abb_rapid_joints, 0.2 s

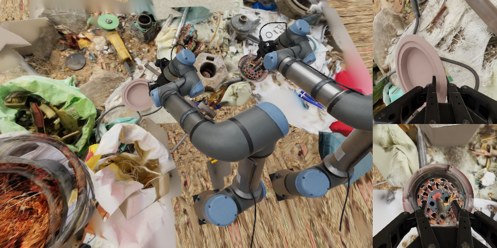R joints -85 -117 -93 -56 100 -86, 656 -242 67, 6 18 -98, 100 0 6, 55. L joints -76 -119 -101 -44 120 15, 608 360 36, -4 50 -86, -1 -86 -50, 17. Camera 143 426 1051, 25 -18 -95, -24 -96 12
T_ROB_R: MoveAbsJ [-85.1,-117.2,-93.2,-55.8,100.4,-85.8], vmax, fine, tool0;
T_ROB_R: g_MoveTo 54.5;
T_ROB_L: MoveAbsJ [-76.1,-119.2,-101.3,-43.7,119.8,14.6], vmax, fine, tool0;
T_ROB_L: g_MoveTo 17.5;

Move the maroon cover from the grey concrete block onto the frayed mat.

T_ROB_R: g_MoveTo 14.0;
T_ROB_L: g_MoveTo 57.8;
